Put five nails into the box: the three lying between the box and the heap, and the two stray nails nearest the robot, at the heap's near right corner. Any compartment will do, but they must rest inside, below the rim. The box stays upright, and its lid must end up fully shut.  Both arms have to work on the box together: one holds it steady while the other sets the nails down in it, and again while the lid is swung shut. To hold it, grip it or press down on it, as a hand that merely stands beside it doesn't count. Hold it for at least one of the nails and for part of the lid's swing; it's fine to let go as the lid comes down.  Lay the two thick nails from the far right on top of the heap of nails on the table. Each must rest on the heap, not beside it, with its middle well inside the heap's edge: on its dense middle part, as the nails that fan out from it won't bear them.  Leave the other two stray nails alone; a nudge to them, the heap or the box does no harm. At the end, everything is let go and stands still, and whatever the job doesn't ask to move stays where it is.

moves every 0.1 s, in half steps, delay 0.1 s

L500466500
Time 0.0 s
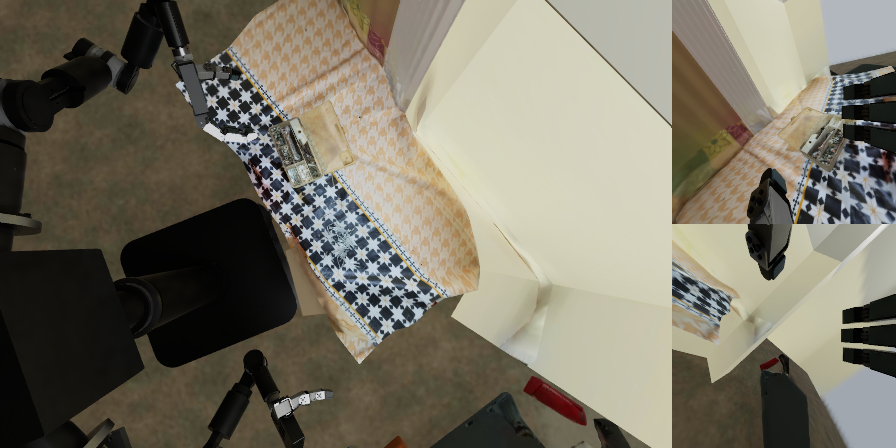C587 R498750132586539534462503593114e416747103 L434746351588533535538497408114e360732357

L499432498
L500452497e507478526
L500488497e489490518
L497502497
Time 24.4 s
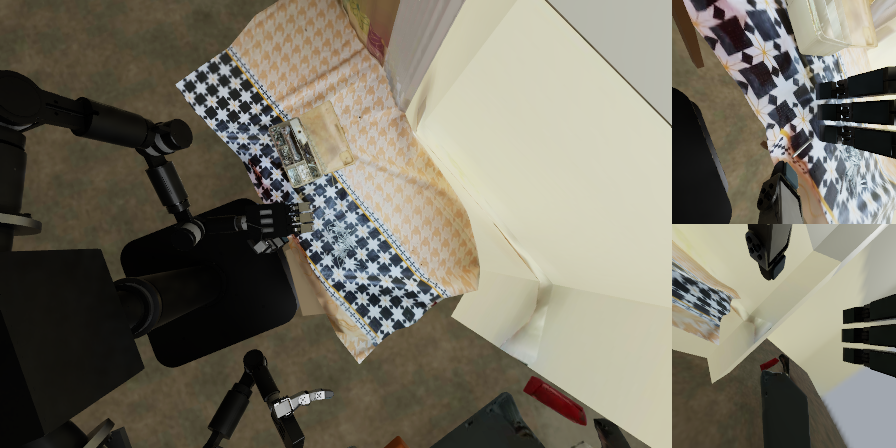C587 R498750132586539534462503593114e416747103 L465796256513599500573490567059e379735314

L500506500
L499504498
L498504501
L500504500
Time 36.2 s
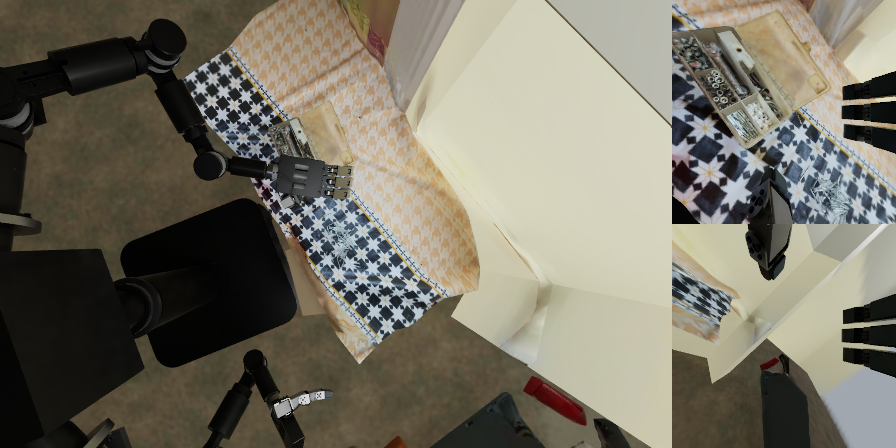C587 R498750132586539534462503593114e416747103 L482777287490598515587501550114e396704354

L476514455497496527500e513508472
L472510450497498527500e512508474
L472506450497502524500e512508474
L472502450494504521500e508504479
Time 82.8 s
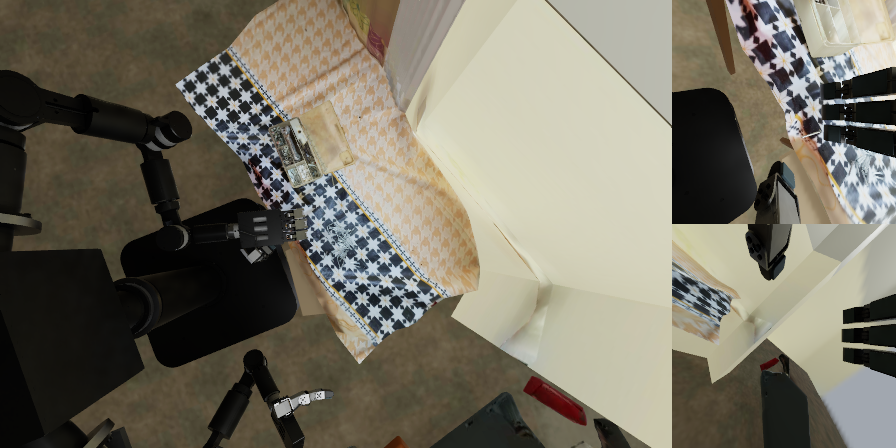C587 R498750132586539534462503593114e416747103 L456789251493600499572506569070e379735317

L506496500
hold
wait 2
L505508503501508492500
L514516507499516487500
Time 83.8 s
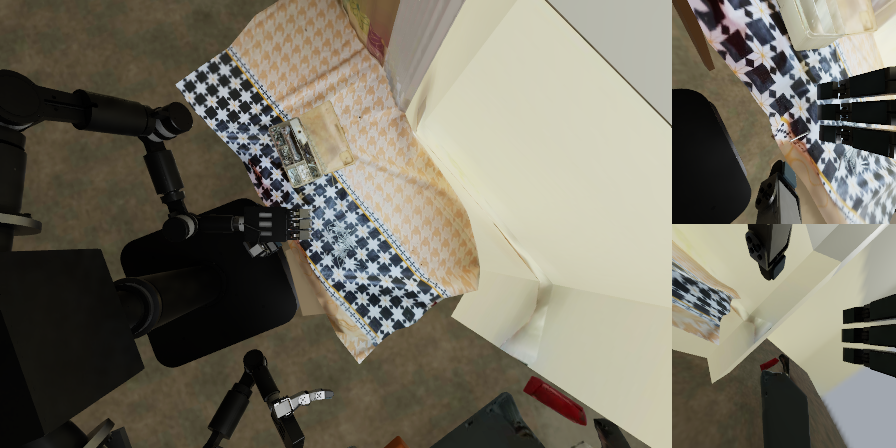C587 R498750132586539534462503593114e416747103 L461791252503600497580499560062e380734323

L511510506502510490500
L507506505500506494500
L505506503500506494500
L507508505499508493500
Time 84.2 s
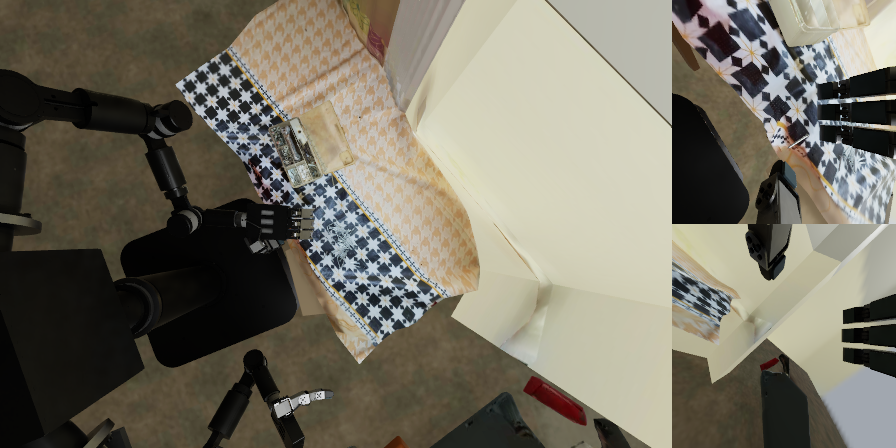C587 R498750132586539534462503593114e416747103 L463793253508600497583494555063e380733325

L507508505500508494500
L507508505500506494500
L505506503500506494500
L504506502502506496500
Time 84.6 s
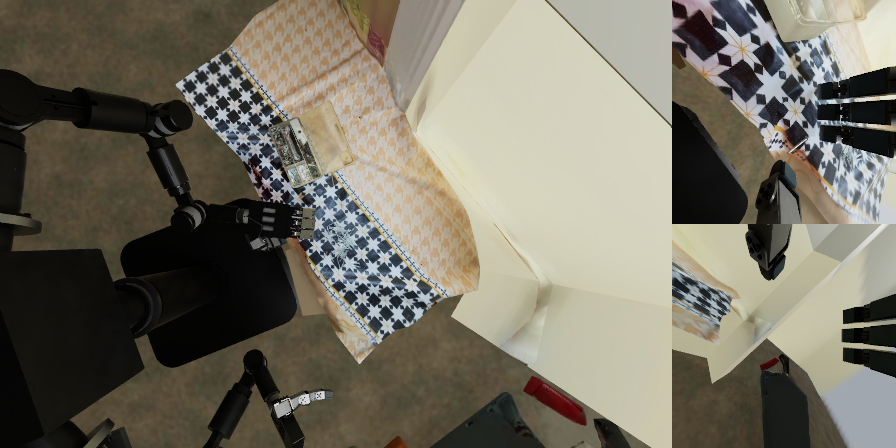C587 R498750132586539534462503593114e416747103 L464795254513599496586491551063e380733325

L504506502502504496500
L505502503500504494500
L503504500
L500504500
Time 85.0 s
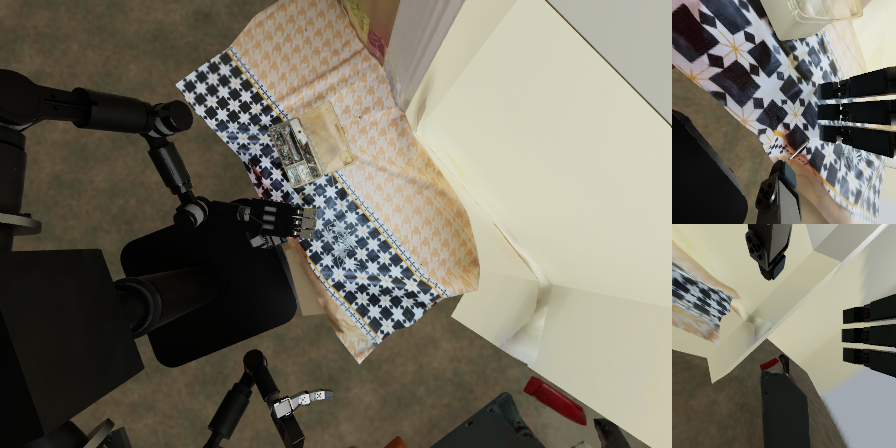C587 R498750132586539534462503593114e416747103 L465796255516599497587488548063e380733326

L499504498
L500504500
L500504500
L500504500
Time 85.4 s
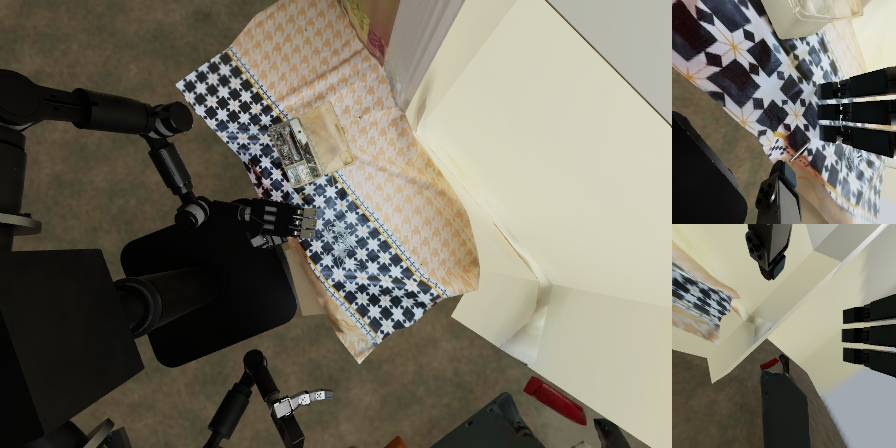C587 R498750132586539534462503593114e416747103 L465797255516599497587487547063e380733325

L499504498
L499504498
L502504499
L500506500
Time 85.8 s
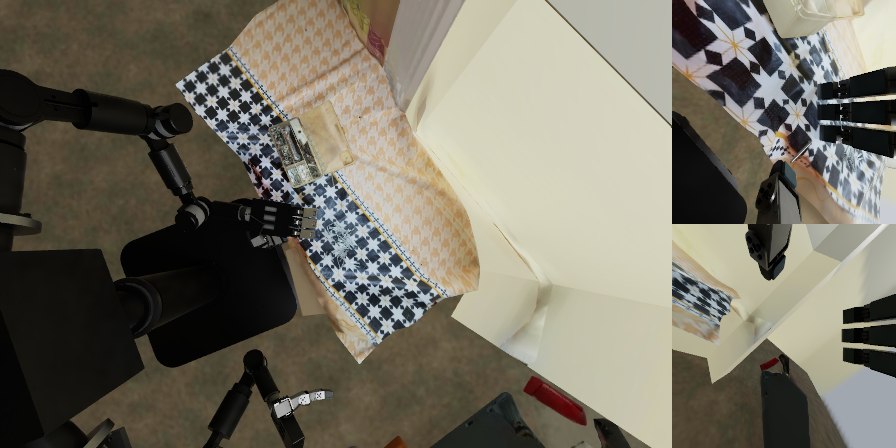C587 R498750132586539534462503593114e416747103 L466797255517599497587487548062e380734324

L499506498
L499504498
hold
hold
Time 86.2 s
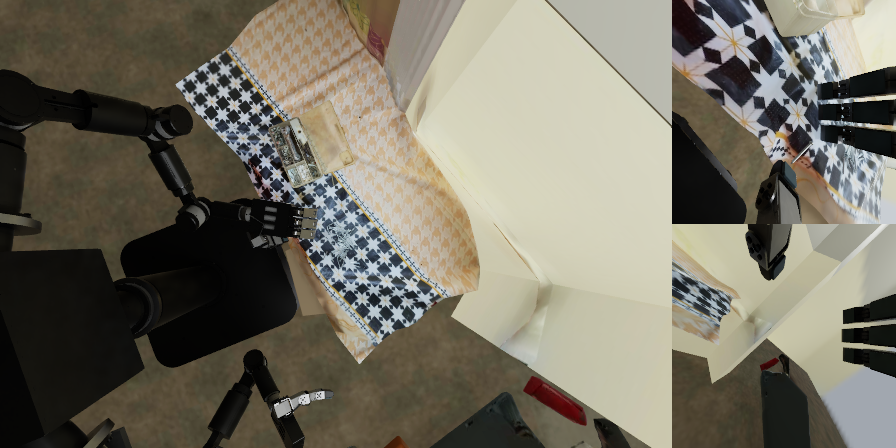C587 R498750132586539534462503593114e416747103 L466798255517598497587486548062e380734323

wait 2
L500502500500500500476
L500504500499500498476
L500496500
L500488500
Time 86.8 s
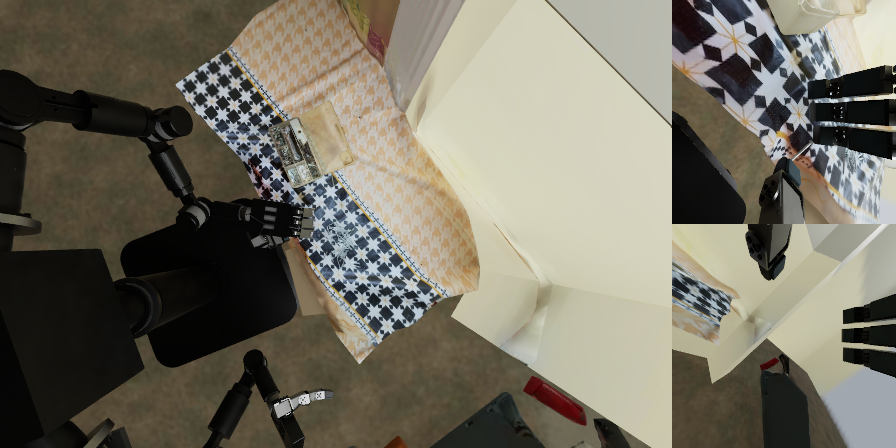C587 R498750132586539534462503593114e416747103 L466798255518598496587486548038e380734323

L515474514
L529460527
L520472520
L508488506
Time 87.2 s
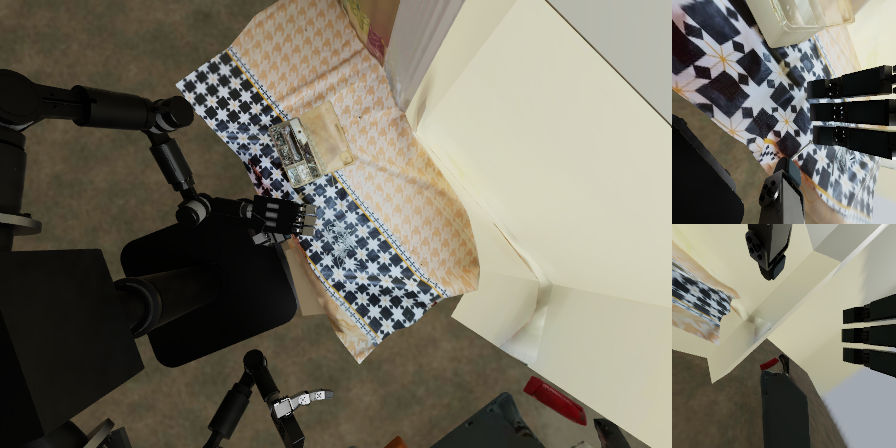C587 R498750132586539534462503593114e416747103 L469793258517598496587486547038e381732328

hold
hold
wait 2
L504496502502502499500e503498503
L515484511502506493500e508492512
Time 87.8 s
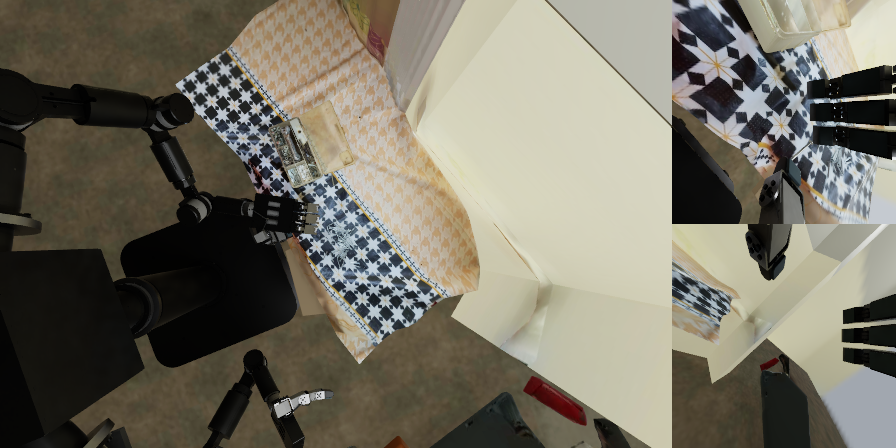C587 R498750132586539534462503593114e416747103 L469792258517598496587487547038e382731330

L528468520502510485500e514484522
L538456528506518476500e521476530
L540444534507524472500e524468540
L537438539510530472500e527460548
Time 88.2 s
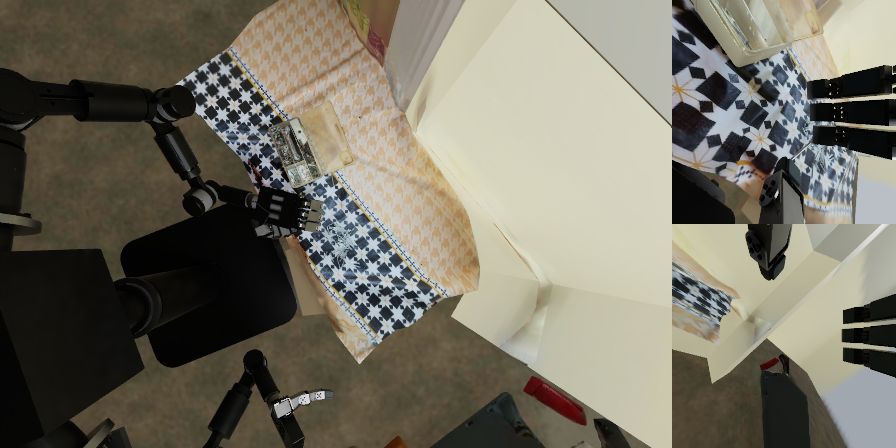C587 R498750132586539534462503593114e416747103 L476782263532595495589472535038e386725336

L529442542514536474500e526452554
L517450544520540477500e523448557
L504460550524542482500e520442559
L490476562528544489500e516438561
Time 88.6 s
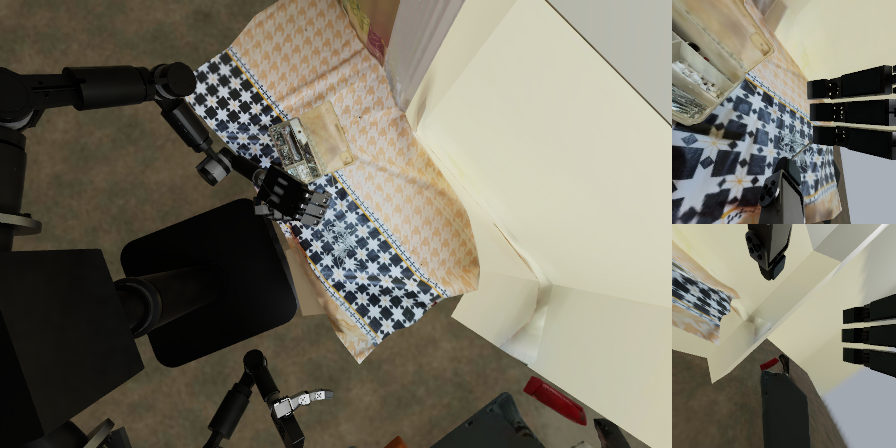C587 R498750132586539534462503593114e416747103 L479772270544590494590456507038e391716346

L478494575531544496500e510434560
L468508587534540505500e506436556
L461518598535534509500e499436554
L458526606536528514500e496442546
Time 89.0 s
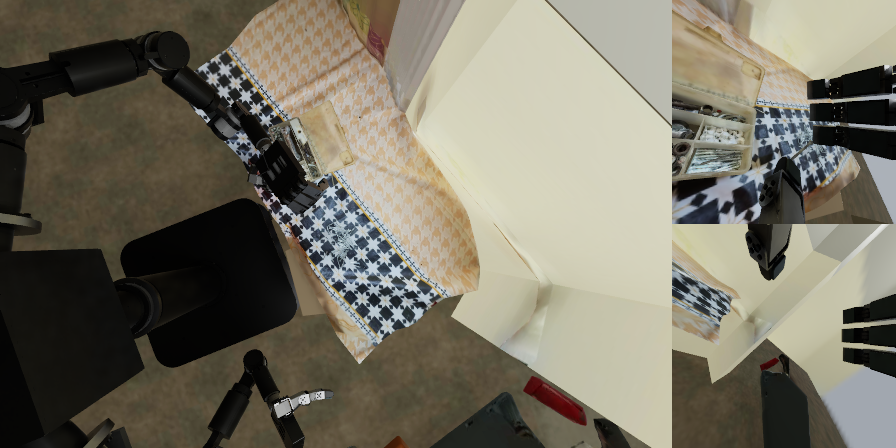C587 R498750132586539534462503593114e416747103 L472773289541591502586462465038e393702360

L456528608536522516500e492448542
L459526605533516516500e489454536
L463520594526510514500e490464528
L473514572518506511500e493474519
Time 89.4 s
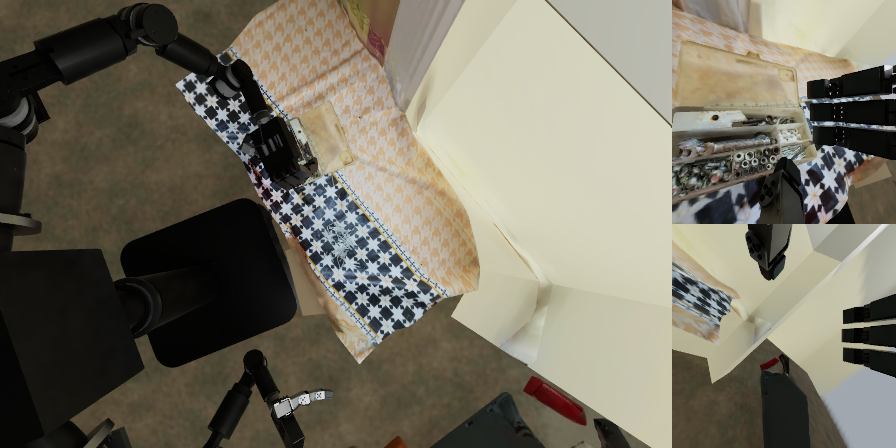C587 R498750132586539534462503593114e416747103 L463778308532593517584481449038e391693367

L486508542509504508500e497488508
L495502515e498496504
hold
hold
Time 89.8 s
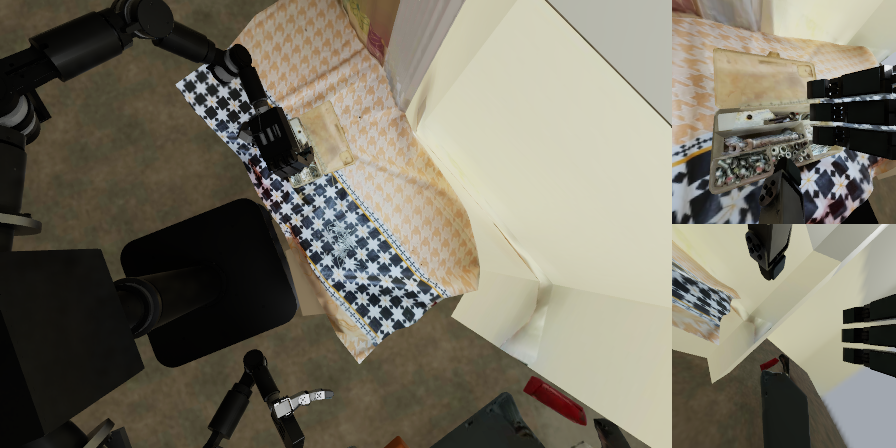C587 R498750132586539534462503593114e416747103 L461780317527593523583489446038e390690369

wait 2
L500510500
L500518500
L500518500503500500500
L500512500
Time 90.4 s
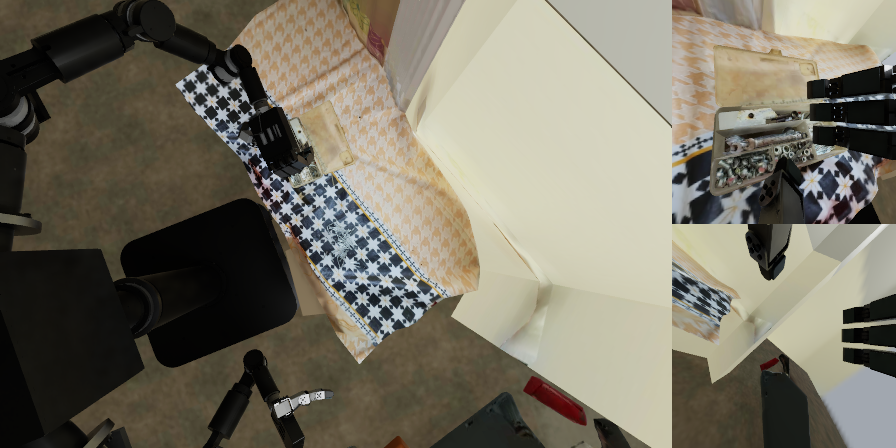C587 R498750132586539534462503593114e416747103 L460782317527593523583489446038e391691368

L500510500
L500512500
L500506500500500500527
L500498500500500500527
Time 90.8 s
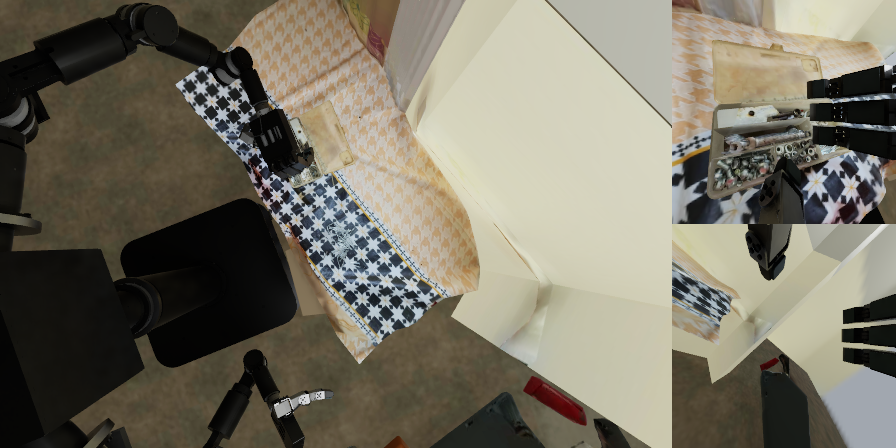C587 R498750132586539534462503593114e416747103 L460785317527593524583490446048e391693367

L500498500500500500506
hold
L500478500
L500458500
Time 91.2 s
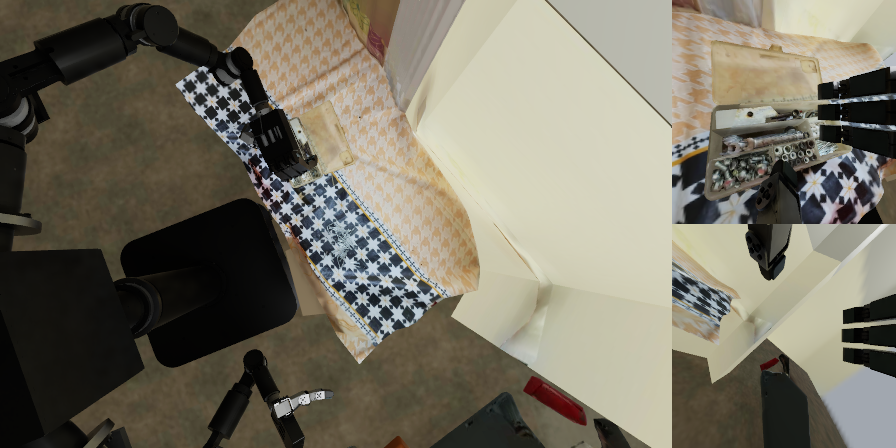C587 R498750132586539534462503593114e416747103 L461783317528593524583489445063e391692368

L500470500
L501486502
L500494500
hold
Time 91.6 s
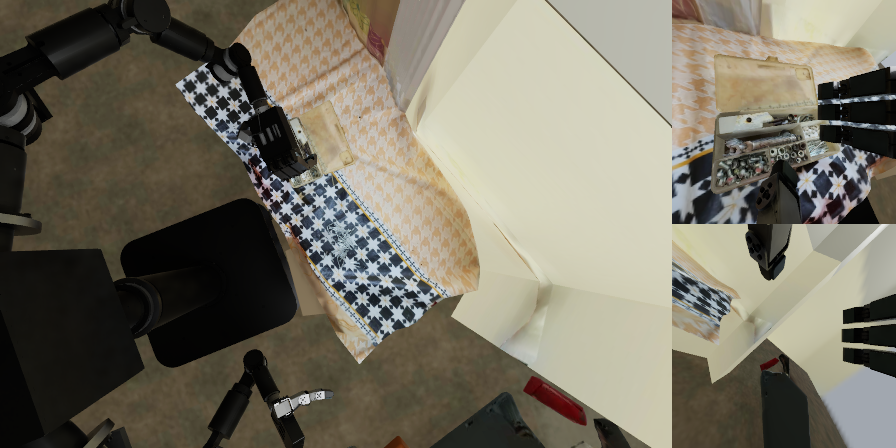C587 R498750132586539534462503593114e416747103 L461778317528593524583489446063e390688370

hold
hold
L502500496
L502500493
L502498493
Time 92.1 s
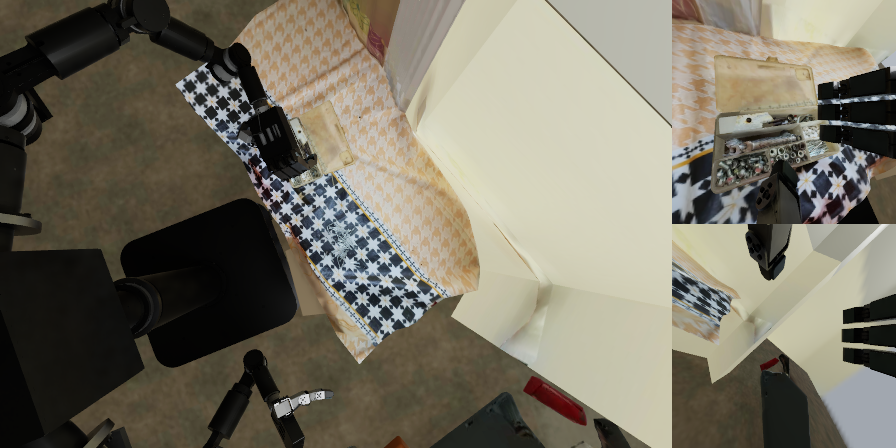C587 R498750132586539534462503593114e416747103 L461778316528593524583489446063e390687371

L502498493
L503498492
L502498493
L500500494
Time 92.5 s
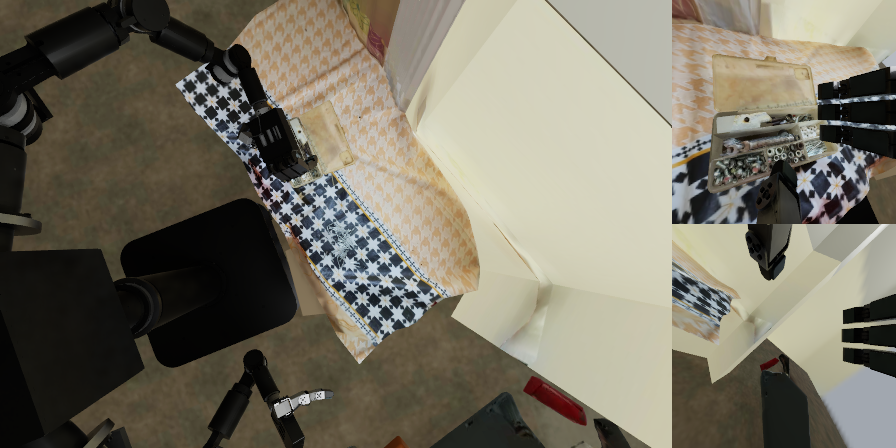C587 R498750132586539534462503593114e416747103 L461778315527593524583490446063e390687371

L500500494
L502498493
L502498496
L502500496
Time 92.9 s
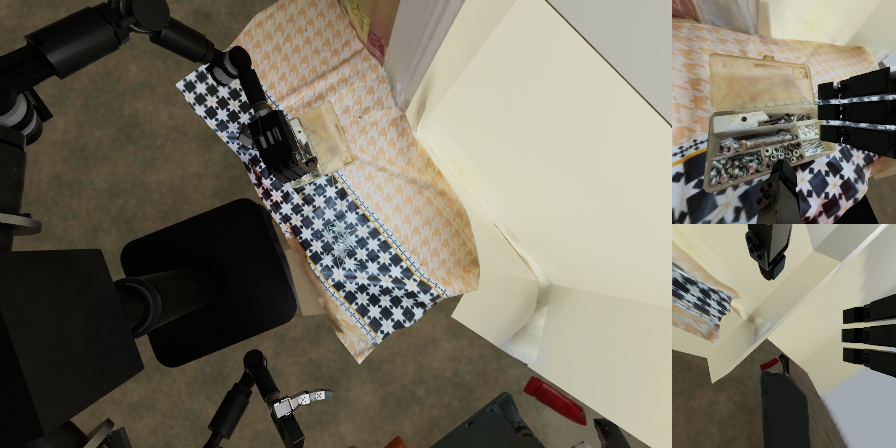C587 R498750132586539534462503593114e416747103 L461778314527593524583490446063e390687370

L500500494
L500498494
L502498496
L502500496
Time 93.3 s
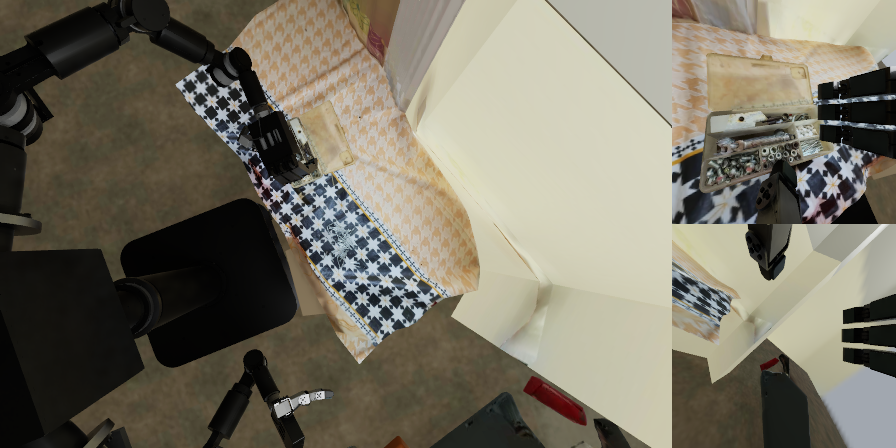C587 R498750132586539534462503593114e416747103 L461778313527593524583490446063e390687370

L502500496
L502498496
L500498494
hold
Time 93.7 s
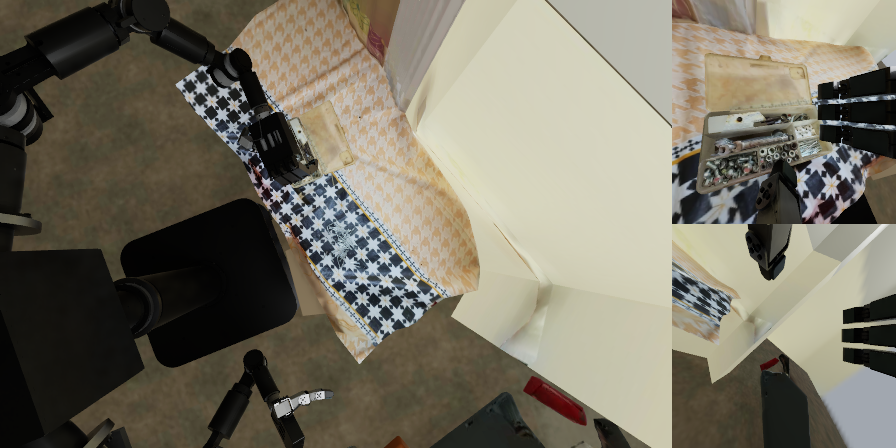C587 R498750132586539534462503593114e416747103 L462777312527593524583490446063e391687370

hold
hold
hold
L509498498500500500526
L516496494500500500526
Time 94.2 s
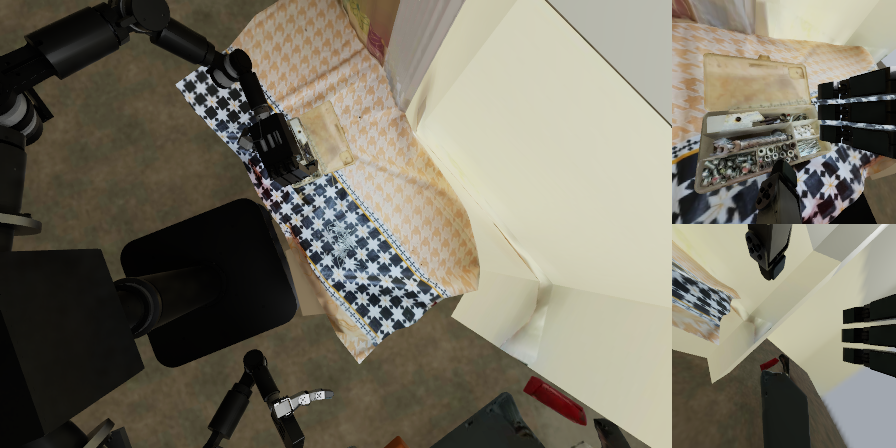C587 R498750132586539534462503593114e416747103 L462777312527593524583490446073e391687370

L516496491500500500507
L515496492
L513496494
L512496495
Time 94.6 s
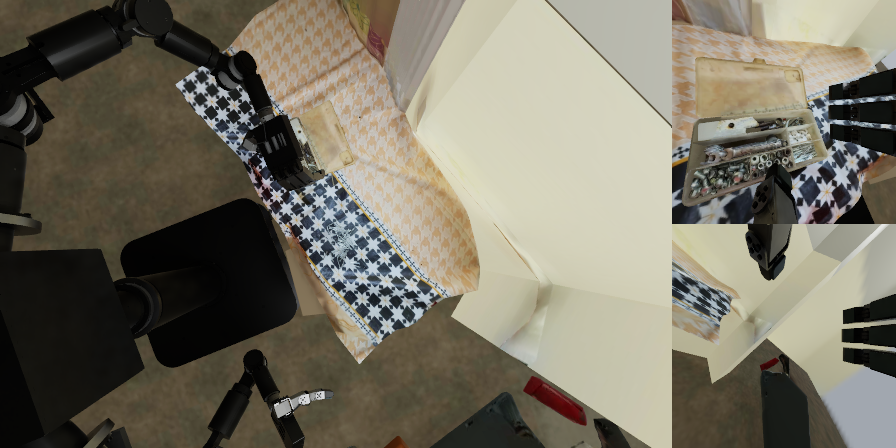C587 R498750132586539534462503593114e416747103 L465776310527593524583490445089e393687368

L510498496
L507498496500500500526
L507496496500500500526
L507496496500500500506
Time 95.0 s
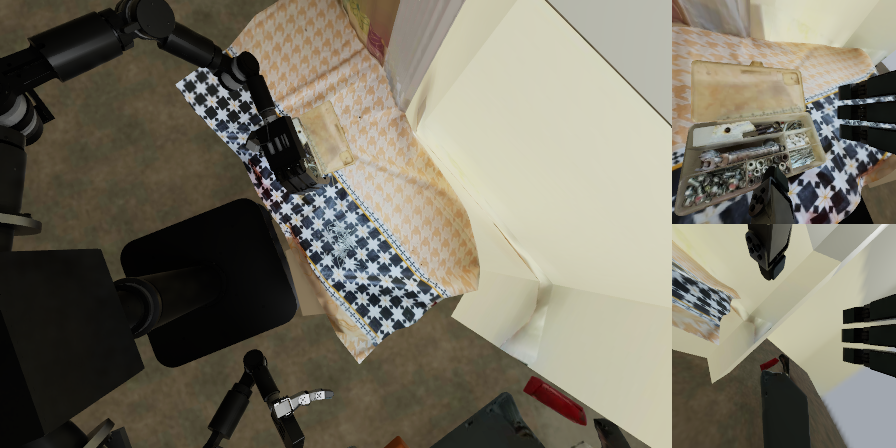C587 R498750132586539534462503593114e416747103 L467776309527593524583490446111e394687367

L507498496
L507498496
L506498498
L506500498
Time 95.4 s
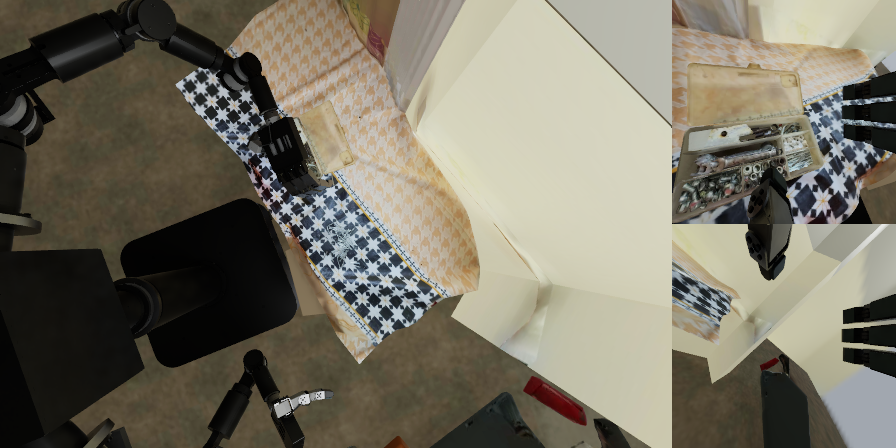C587 R498750132586539534462503593114e416747103 L468775309527593524583490446114e395687366

L506500498
L503498497
L503498497
L504500499
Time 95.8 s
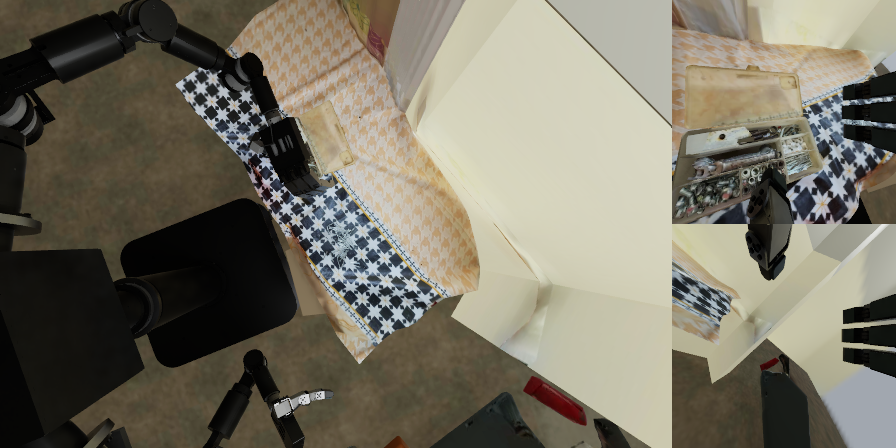C587 R498750132586539534462503593114e416747103 L470775308527593524583490446114e396687365

L503500497
L503498497
L504498499
L504500499
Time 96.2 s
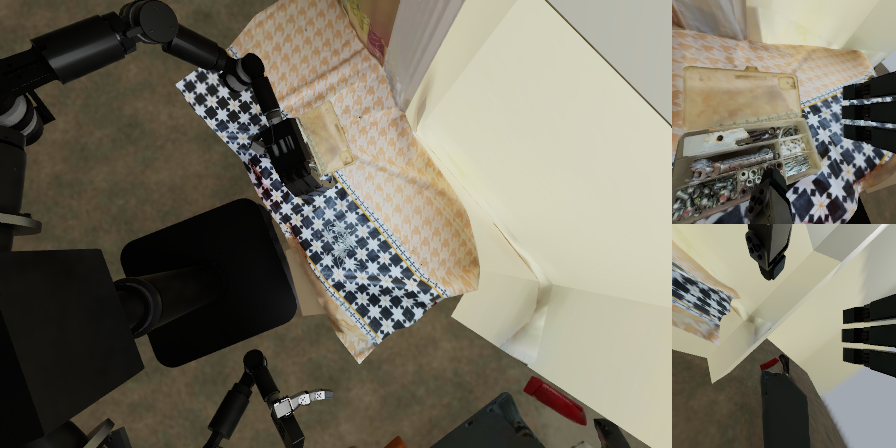C587 R498750132586539534462503593114e416747103 L470775308527593524583490446114e396687365

L505500496
L505498496
L503498497
hold
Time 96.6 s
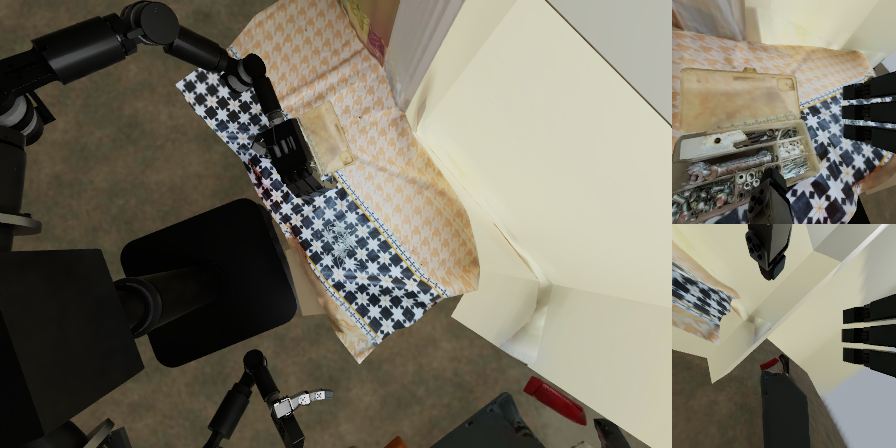C587 R498750132586539534462503593114e416747103 L471774307527593524583490445114e397687364

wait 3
L503500500e500502500
L516498500500496497500e500504497
L530498498500490494500e500506497
L543496497501486492500e500508494
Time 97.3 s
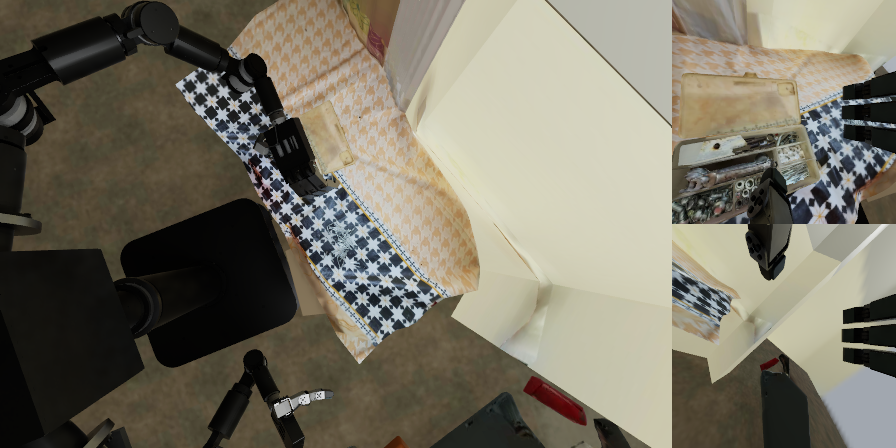C587 R498750132586539534462503593114e416747103 L474774308528592525584488448114e397688364

L555492496501484489500e503512492
L565490499501480489500e504514489
L572490503502476490500e502516487
L578488506502472490500e502518487
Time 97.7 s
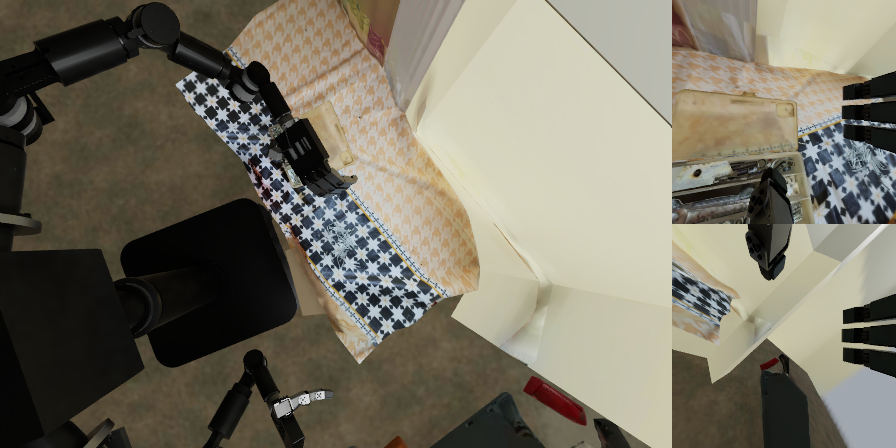C587 R498750132586539534462503593114e416747103 L487772307532590531590481460114e397690362

L579488511505470490500e504518486
L575490516505468493500e502518485
L571490523505466496500e503520482
L565492528504466499500e504522480
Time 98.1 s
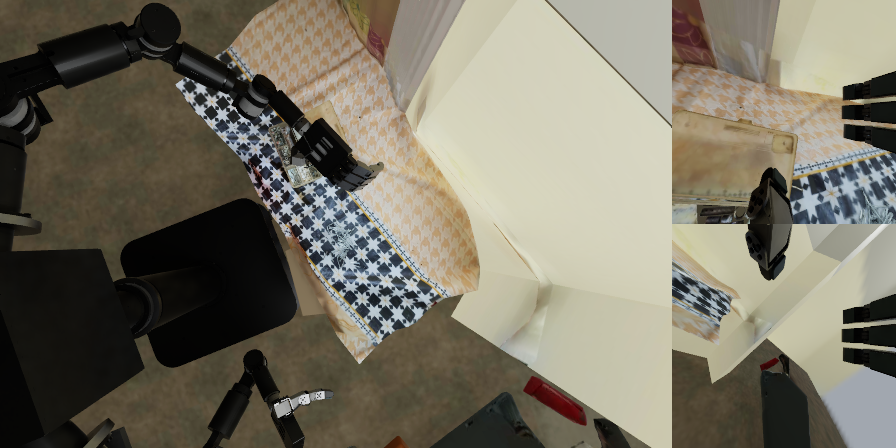C587 R498750132586539534462503593114e416747103 L506769311529586543596476484114e398695358

L556498531505466503500e504522478
L546502531504468507500e504522478
L532506530502470511500e504522478
L521512530505472514500e503522479
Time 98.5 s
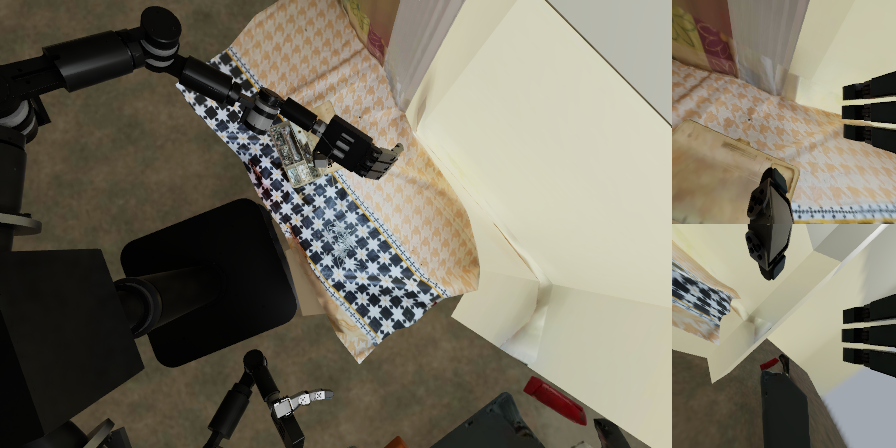C587 R498750132586539534462503593114e416747103 L516768318516585551598479504114e399699354

L507516523503474519500e504522478
L497516518501478523500e504520478
L484520509498484525500e504518478
L476518506500490527500e501520477
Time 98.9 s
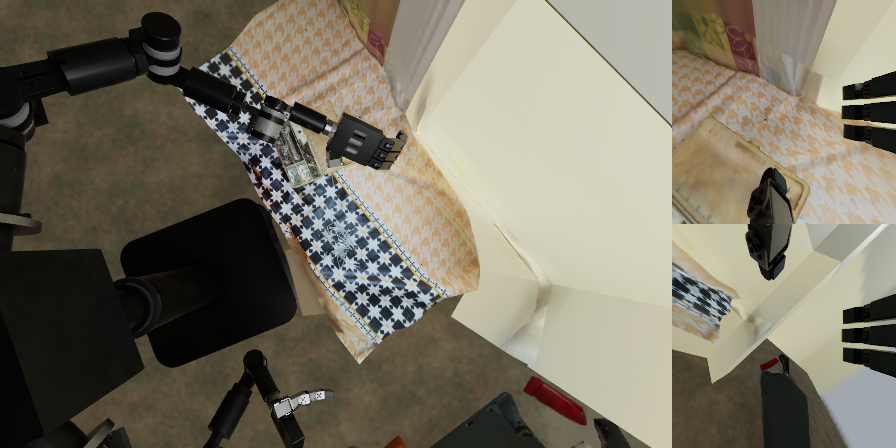C587 R498750132586539534462503593114e416747103 L517772323492583555598495522114e400703349

L469516495495492528500e504518478
L461514486495498528500e504516478
L457510485497504527500e503516479
L455504479491506526500e503516479
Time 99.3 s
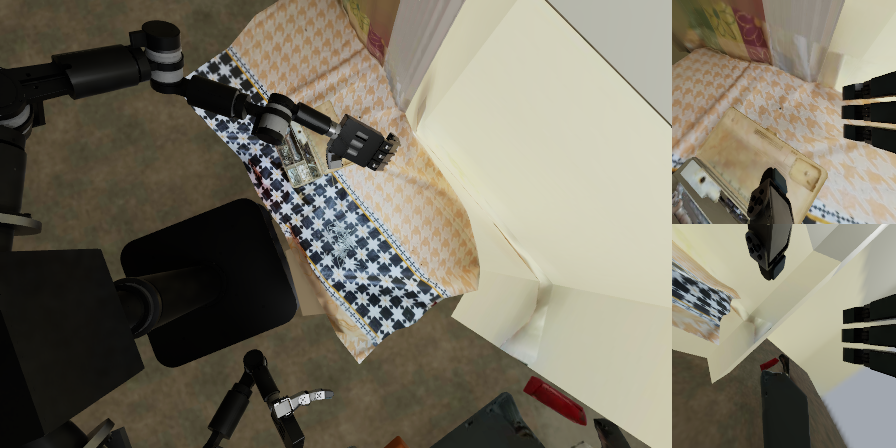C587 R498750132586539534462503593114e416747103 L510774322476581554596513523114e401707345

L455498476491510524500e503514482
L456494475490514519500e501512483
L458492476489516518500e501512483
L458488476488518516500e502510485
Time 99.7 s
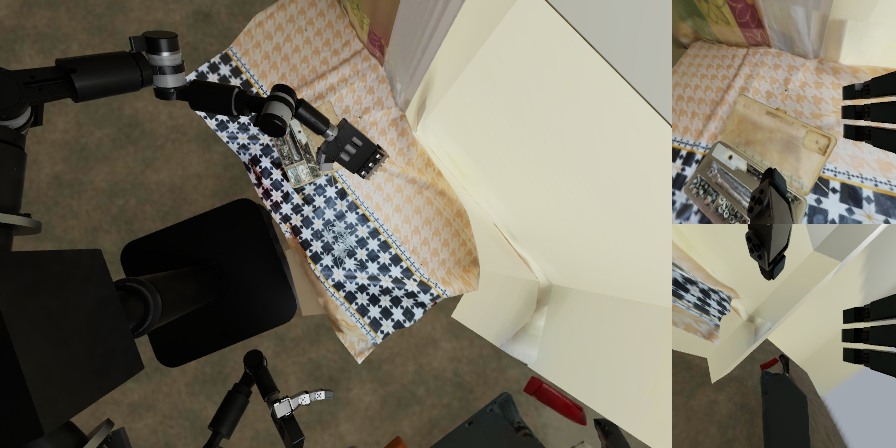C587 R498750132586539534462503593114e416747103 L501773317468579552595530513114e401709341

L459484478489518512500e501510486
L464482481489518509500e501510489
L468484485490518506500e501508489
L472484487490516504500e501508492
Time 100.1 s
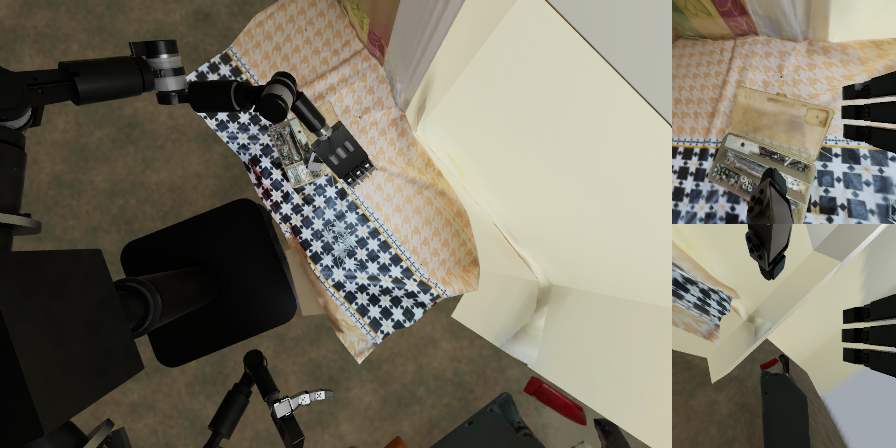C587 R498750132586539534462503593114e416747103 L492769312470581550592538494114e402711338

L475486490493514504500e499506493
L478488493493512504500e500504494
L482490495493510501500e499504496
L489494496496506501500e499504496
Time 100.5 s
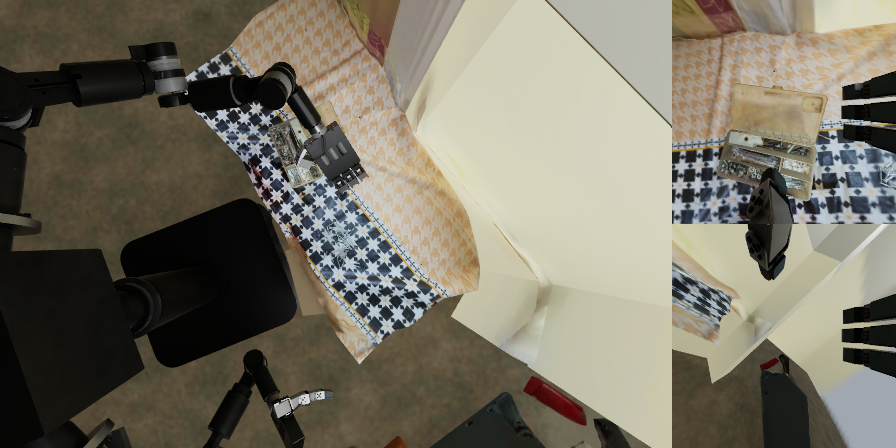C587 R498750132586539534462503593114e416747103 L488766310473583549591539484114e402712337

L493498498e500502497
Le500502500
hold
hold
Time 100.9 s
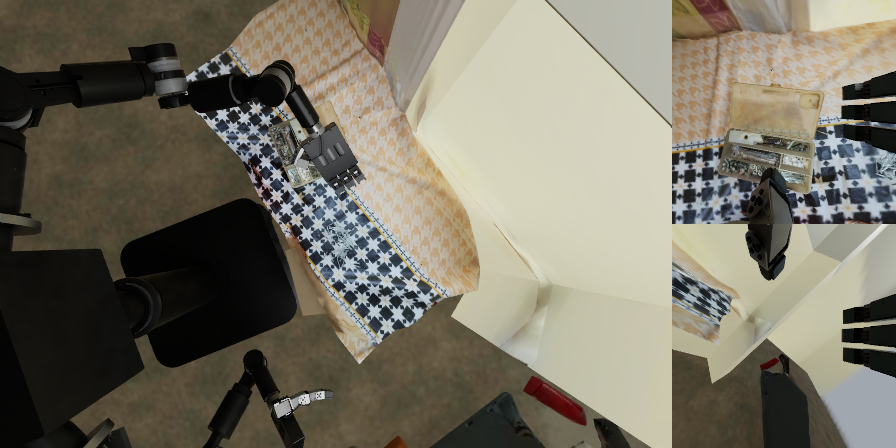C587 R498750132586539534462503593114e416747103 L486765309475584548590539481114e402713336

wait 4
L493508501494500502500
L483516499491498505500
L479520497491496505500
L480520502491498505500
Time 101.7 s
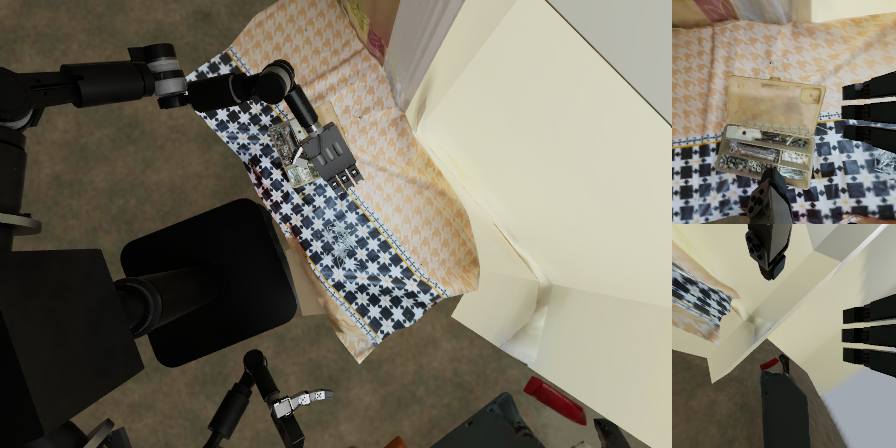C587 R498750132586539534462503593114e416747103 L484768308472585544590540480114e401714337

L480520502490498506500
L486514499493498504500
L486514499494498502500
L483516499491498505500
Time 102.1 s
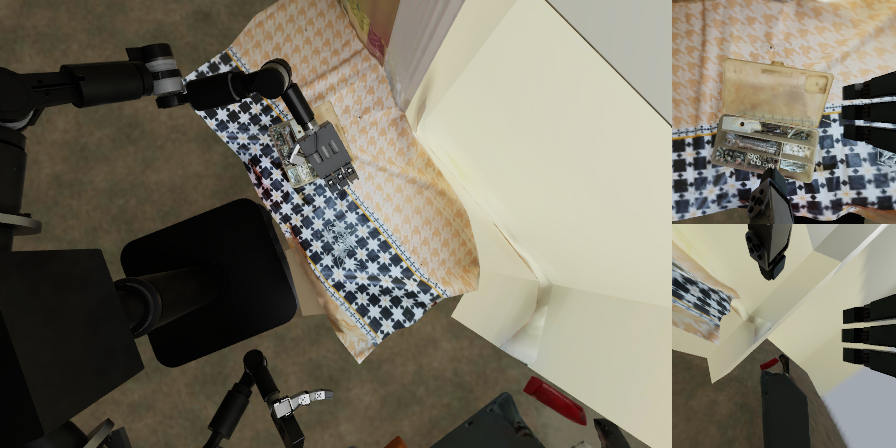C587 R498750132586539534462503593114e416747103 L480771308468587538588542479114e399716338

L480520499490496506500
L480520499491496505500
L479520500491498505500
L487512501493498504500
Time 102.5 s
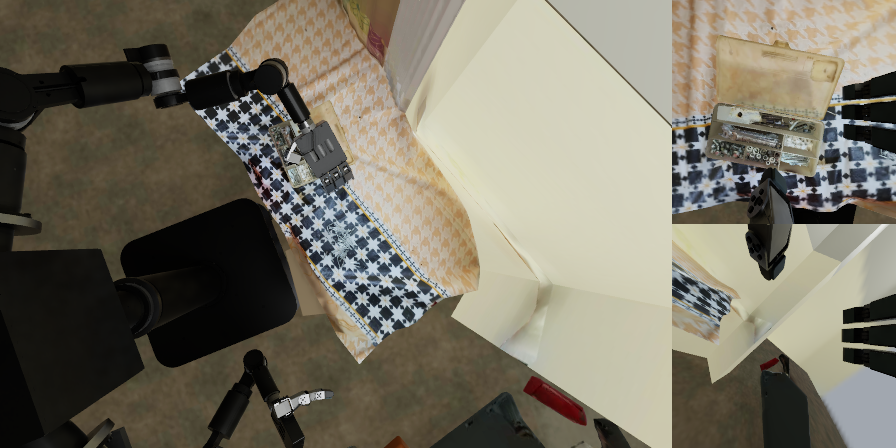C587 R498750132586539534462503593114e416747103 L476776308464588531587544478114e396719339

L487512501493498504500
L483518499491498505500
L480520499491498505500
L480520499491496505500
